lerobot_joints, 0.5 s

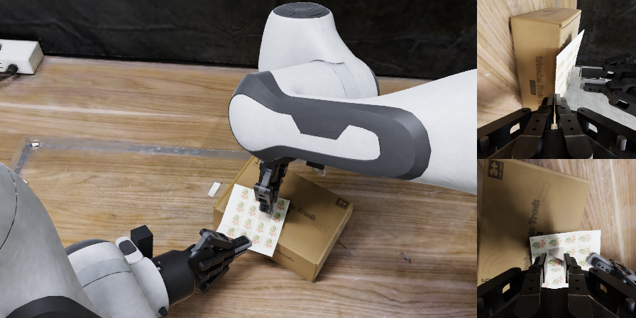R joints -14 41 41 -94 -21 116 95, 594 -10 117, -20 6 -98, -94 29 21, 21. L joints 9 26 -16 -141 -131 119 29, 521 34 79, 60 -75 -26, 30 -9 95, 2. Camera 152 7 794, 61 5 -79, 8 -100 0
{"right_j1.pos": -14.0, "right_j2.pos": 41.3, "right_j3.pos": 41.1, "right_j4.pos": -94.0, "right_j5.pos": -20.7, "right_j6.pos": 115.9, "right_j7.pos": 94.5, "right_grip.pos": 25, "left_j1.pos": 9.0, "left_j2.pos": 25.9, "left_j3.pos": -16.1, "left_j4.pos": -141.4, "left_j5.pos": -131.2, "left_j6.pos": 119.4, "left_j7.pos": 28.8, "left_grip.pos": 2}

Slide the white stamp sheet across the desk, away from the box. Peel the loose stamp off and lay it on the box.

{"right_j1.pos": -14.2, "right_j2.pos": 41.2, "right_j3.pos": 41.3, "right_j4.pos": -93.9, "right_j5.pos": -20.5, "right_j6.pos": 115.7, "right_j7.pos": 94.3, "right_grip.pos": 10, "left_j1.pos": 9.0, "left_j2.pos": 25.9, "left_j3.pos": -16.1, "left_j4.pos": -141.4, "left_j5.pos": -131.2, "left_j6.pos": 119.4, "left_j7.pos": 28.9, "left_grip.pos": 1}
